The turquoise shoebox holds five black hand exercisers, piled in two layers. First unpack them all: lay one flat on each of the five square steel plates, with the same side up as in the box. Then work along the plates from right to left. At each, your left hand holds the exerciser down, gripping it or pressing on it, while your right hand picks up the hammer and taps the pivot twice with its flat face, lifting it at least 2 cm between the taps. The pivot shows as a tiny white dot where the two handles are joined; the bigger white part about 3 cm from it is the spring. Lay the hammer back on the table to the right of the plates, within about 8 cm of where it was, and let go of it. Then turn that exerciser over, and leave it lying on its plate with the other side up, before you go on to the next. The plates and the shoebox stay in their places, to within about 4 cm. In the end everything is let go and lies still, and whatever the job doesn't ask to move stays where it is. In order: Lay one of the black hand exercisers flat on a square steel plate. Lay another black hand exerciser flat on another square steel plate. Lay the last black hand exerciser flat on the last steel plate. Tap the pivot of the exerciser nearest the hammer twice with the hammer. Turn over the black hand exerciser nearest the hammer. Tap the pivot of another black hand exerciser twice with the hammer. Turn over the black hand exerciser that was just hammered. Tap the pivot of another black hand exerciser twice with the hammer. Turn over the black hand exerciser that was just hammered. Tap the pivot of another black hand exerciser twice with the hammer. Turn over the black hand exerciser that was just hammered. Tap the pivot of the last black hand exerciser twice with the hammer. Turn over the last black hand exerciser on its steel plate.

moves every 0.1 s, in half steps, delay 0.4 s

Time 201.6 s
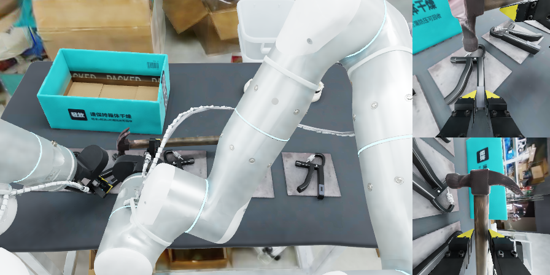C551 R471689399501537593508407537027e554571362 L437710376529590533574500433016e351592262

R498528498503502480490e498578516
R494526490
R495472495495500513490
R495428493492500525490
R518388504494506519490
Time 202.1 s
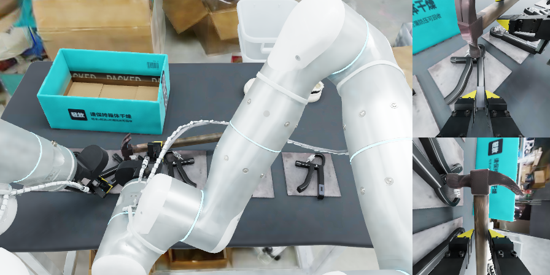C551 R472693400506534594495406534027e553579364 L437710376529590533574500433016e351592262

R540386515491514512475
R554394516487518513475
R560396518484522517475e607404426
R567396520484524515490e620428423
R570404518482524516490
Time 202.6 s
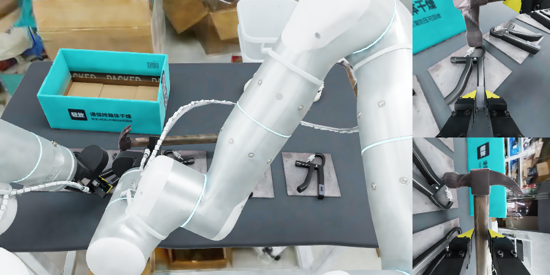C551 R474684399506542591508409541026e558565359 L437710376529590533575500433016e351592262

R568406516482522516490
R567400520482524516490
R565400519482524516490
R557396519483524519490
R555394521485524519490
